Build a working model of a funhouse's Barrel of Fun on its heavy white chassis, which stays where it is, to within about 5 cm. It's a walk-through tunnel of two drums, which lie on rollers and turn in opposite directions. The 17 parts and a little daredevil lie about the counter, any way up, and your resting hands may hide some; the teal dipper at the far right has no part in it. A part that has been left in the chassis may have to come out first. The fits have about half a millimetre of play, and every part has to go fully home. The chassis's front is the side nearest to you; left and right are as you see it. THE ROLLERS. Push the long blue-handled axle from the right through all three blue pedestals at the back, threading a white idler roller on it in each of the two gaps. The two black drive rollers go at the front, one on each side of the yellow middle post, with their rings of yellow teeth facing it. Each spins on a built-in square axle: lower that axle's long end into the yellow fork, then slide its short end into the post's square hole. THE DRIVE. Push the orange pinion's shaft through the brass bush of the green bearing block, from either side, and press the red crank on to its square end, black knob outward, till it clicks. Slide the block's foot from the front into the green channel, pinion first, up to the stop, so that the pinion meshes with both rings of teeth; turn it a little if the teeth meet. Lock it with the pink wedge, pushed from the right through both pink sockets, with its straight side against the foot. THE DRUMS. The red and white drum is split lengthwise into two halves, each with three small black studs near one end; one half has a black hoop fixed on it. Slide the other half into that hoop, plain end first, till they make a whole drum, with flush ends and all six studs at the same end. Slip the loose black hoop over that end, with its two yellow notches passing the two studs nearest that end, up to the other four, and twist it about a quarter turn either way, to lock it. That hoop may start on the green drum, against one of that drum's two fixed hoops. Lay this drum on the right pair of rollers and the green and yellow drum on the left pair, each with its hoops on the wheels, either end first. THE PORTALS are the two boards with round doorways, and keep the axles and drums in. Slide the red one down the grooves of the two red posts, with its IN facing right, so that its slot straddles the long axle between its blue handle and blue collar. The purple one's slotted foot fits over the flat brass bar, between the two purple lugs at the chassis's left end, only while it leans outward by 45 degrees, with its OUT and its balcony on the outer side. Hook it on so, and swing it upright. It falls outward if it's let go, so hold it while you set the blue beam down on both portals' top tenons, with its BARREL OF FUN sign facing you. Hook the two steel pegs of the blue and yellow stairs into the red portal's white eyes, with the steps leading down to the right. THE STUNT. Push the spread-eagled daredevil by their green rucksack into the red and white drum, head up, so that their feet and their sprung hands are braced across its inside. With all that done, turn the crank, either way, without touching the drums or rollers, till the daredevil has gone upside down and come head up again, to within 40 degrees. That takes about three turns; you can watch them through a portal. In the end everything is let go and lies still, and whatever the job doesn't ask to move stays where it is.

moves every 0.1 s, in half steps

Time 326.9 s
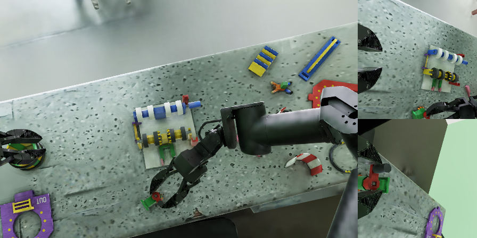C572 R485742267437553443433499574044e590655289 L415706298552582523541500409026e372644199

R504516498
R506516499
R500500500500500500490
hold
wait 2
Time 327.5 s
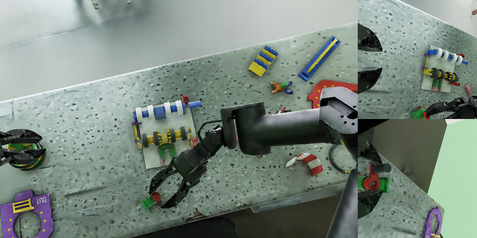C572 R485742267436552443433498574044e589656289 L415706298552582523541500409026e372644199

R500502500500500500516
R500502500500500500516
R502502500500500500514
R500498500500500500506
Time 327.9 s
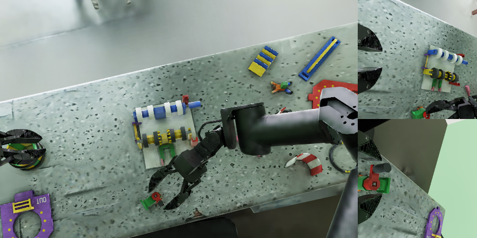C572 R485742267437552443433499574057e590656289 L415706298552582523541500409026e372644199

hold
hold
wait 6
R528476525
R557454552
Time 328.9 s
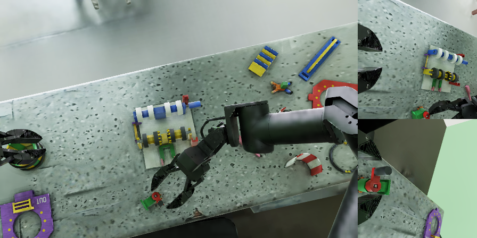C572 R489739269437552442432499573058e591654288 L415706298552582523541500409026e372644199

R540468546
R510492519
hold
hold
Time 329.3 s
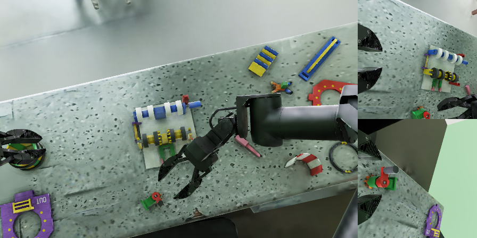C572 R492736274436552443433498574058e595652287 L415706298552582523541500409026e372644199

R502510500498504502483
R502516502496506504483
R504522504494508503487
R501524506495510506495
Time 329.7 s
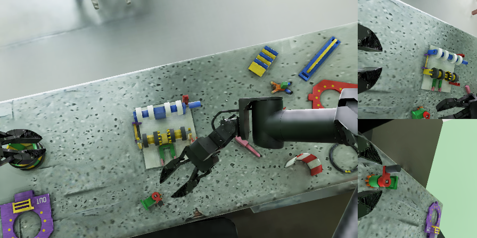C572 R492739274433549445436498577042e595655286 L415706298552582523541500409026e372644199

R502522504495510506500
R502518502496508504500
R502514504496506502500
R501514506496506502500
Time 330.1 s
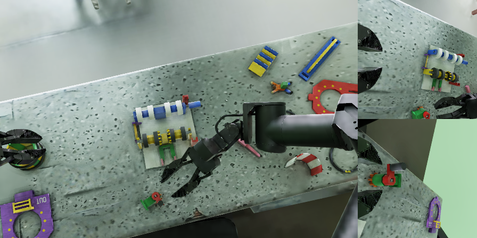C572 R492742275429545447440499580042e596659285 L415706298552582523541500409026e372644199

R499514506498506504500
R500514504498506504500
R500508500
hold
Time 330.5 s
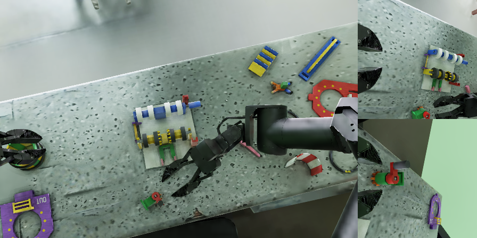C572 R492744275426543448442499582042e596661284 L415706298552582523541500409026e372644199

hold
hold
R483510490
R472518481500500502500
R470518475
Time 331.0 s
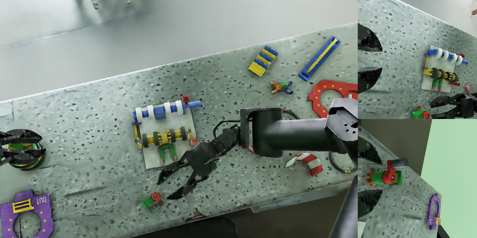C572 R489746273426543448443499582042e594663285 L415706298552582523541500409026e372644199

R476516482498498502500
R479512488
R489508493
R490506495
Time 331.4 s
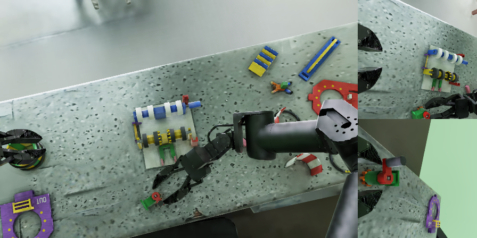C572 R485748271426542447442499581042e591665286 L415706298552582523541500409026e372644199

R489508493
R487508491
R489508491
R489508491
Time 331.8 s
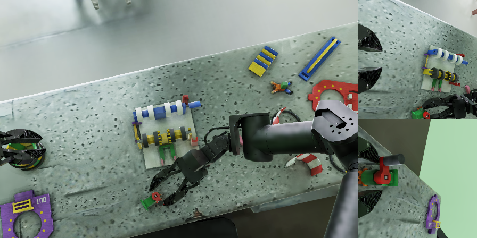C572 R483749269426542448442499581042e589666286 L415706298552582523541500409026e372644199

R491508493
R494504497
hold
hold
hold
